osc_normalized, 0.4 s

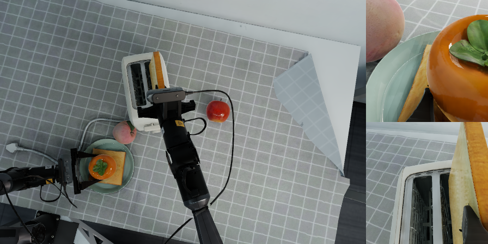R 488 -7 235, 72 42 -55, 37 -90 -22, 11. L 227 163 36, 31 -86 -41, -94 -34 1, 71. Camera 348 -94 922, 10 2 -99, 21 -98 1

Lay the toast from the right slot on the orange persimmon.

[0.010, -0.015, 0.088, 0.000, 0.000, 0.000, 0.82, 0.000, 0.000, 0.000, 0.000, 0.000, 0.000, -0.31]
